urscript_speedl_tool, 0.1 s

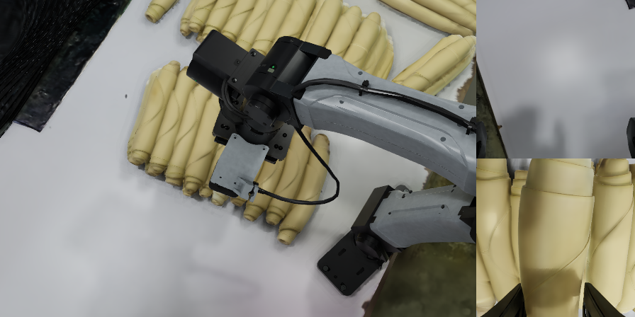R 10 694 242, -16 99 5, -93 -16 32, 42. L -343 500 -18, -29 89 34, 73 -2 68, 98. Camera 796, 0 95 30, 100 0 0

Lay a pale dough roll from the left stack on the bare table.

speedl(in_tool([0.009, 0.008, -0.020, 0.00, 0.00, 0.00]), a=5) # right
rq_move(151) # right
speedl(in_tool([0.000, 0.000, 0.000, 0.00, 0.00, 0.00]), a=5) # left
rq_move(0) # left
